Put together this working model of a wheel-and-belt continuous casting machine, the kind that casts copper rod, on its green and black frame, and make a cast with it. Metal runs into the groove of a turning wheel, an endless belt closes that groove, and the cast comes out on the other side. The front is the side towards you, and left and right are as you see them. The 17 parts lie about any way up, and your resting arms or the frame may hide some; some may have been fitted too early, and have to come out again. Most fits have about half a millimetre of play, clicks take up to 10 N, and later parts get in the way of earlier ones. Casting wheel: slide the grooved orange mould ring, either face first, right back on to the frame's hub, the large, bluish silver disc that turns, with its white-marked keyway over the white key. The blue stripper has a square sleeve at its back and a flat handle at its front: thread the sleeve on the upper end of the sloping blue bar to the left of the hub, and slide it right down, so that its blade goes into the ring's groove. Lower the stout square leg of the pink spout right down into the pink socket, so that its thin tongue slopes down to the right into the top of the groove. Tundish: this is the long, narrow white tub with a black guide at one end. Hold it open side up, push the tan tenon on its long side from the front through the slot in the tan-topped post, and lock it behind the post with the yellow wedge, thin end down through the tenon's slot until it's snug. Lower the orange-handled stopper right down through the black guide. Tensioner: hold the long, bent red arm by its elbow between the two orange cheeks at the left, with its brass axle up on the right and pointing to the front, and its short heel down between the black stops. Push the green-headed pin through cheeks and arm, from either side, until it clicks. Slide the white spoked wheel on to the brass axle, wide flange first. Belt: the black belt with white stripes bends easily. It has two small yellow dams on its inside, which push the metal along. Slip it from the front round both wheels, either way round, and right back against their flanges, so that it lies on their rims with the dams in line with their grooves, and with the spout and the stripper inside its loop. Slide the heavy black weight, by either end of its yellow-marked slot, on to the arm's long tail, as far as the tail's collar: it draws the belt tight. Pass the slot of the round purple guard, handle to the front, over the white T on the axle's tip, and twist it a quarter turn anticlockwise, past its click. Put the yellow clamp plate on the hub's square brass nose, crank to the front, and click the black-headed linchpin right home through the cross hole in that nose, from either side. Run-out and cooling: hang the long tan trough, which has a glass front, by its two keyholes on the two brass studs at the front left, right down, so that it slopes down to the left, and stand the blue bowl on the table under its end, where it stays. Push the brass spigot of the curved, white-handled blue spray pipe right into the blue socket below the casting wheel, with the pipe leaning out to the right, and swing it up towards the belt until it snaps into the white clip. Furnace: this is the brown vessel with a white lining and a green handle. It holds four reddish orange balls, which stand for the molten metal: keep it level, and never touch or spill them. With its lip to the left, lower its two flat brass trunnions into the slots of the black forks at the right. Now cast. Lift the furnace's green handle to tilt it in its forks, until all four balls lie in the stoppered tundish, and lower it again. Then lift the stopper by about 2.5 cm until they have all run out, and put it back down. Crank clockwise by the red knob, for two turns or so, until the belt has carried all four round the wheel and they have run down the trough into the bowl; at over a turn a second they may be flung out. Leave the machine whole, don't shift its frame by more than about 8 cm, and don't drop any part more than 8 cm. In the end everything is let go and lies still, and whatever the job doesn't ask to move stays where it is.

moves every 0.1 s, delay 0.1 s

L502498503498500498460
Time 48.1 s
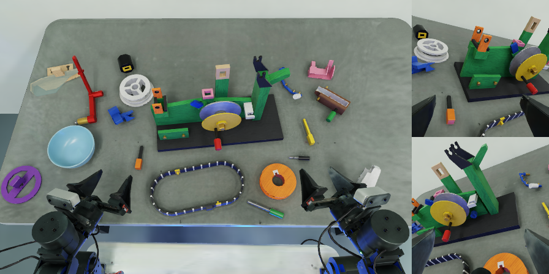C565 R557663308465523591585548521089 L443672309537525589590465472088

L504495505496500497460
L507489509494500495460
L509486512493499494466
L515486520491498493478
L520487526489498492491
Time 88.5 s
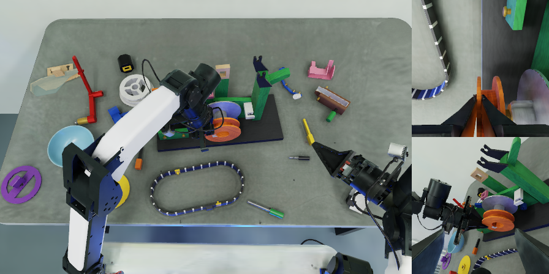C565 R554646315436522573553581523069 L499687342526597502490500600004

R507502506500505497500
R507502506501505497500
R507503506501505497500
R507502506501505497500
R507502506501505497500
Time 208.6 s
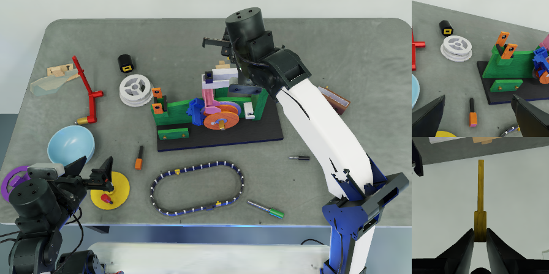C565 R514630379491551585401483500012 L434664316525544586595470487069

R488505502502495489490
R489503502502496491490
R491500502502497492490
R492500501502497493490
R496502500501498494490
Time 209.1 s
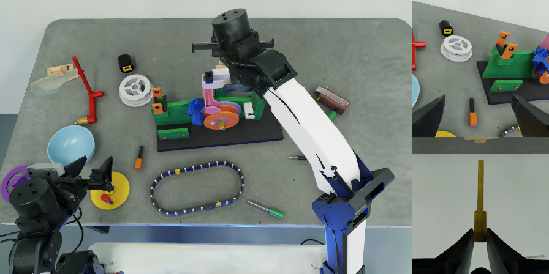C565 R509631380491550586400495492012 L434664316525544586595470487069

R498504500500499496490
R499506500500500497490
R498509500501500497490
R498508500501500497490
hold
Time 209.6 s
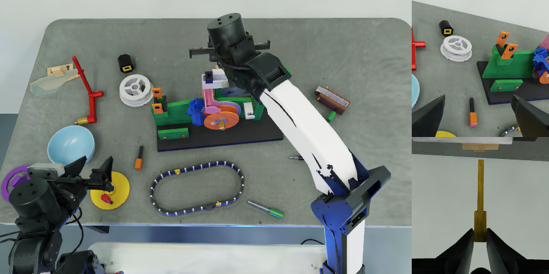C565 R507635380491551585400499491012 L434664316525544586595470487069

R501496500
R501498499
R501498499
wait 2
R501499499
R501499499
hold
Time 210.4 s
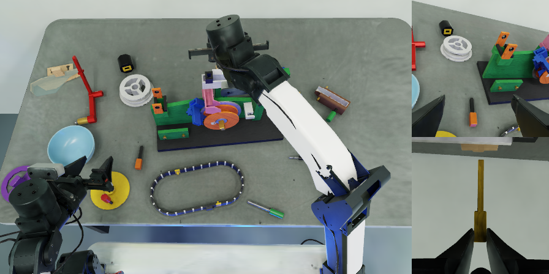C565 R507634380491550586400499491012 L434664316525544586595470487069

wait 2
R501501498501501498490
R502502497503502498490
R501503497503502499490
R500503499503501500490
hold
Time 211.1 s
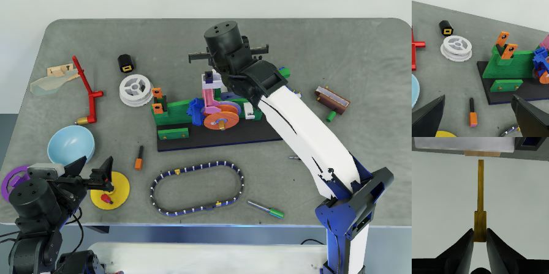C565 R508636379494548587400501492012 L434664316525544586595470487069

hold
hold
hold
hold
hold
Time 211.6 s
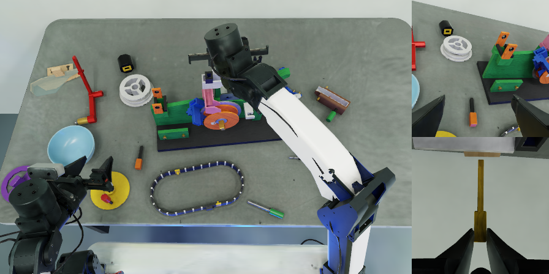C565 R508636379494547588400501493012 L434664316525544586595470487069

R500503500
R500505500
R500507500
R500506500
R500505501
R500505501
